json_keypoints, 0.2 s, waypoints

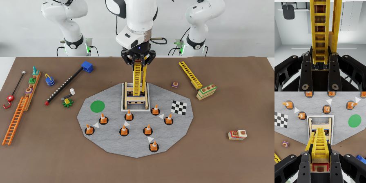R 480 -8 274, -1 0 -100, -1 -100 0, 32. L 414 -8 266, 100 0 0, 0 100 1, 32. Camera 1055 -45 890, -59 4 -81, 3 100 3
{"right": {"points": [480.6, -7.2, 394.2, 480.1, 18.5, 274.1, 479.4, -33.6, 274.3]}, "left": {"points": [294.2, -8.1, 265.6, 414.3, 17.4, 266.4, 414.1, -34.3, 266.0]}}

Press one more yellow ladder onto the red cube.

{"right": {"points": [482.6, -9.8, 391.2, 484.0, 0.5, 271.2, 483.6, -19.5, 271.1]}, "left": {"points": [296.0, -8.3, 262.7, 416.1, 3.5, 261.5, 415.8, -22.2, 261.2]}}
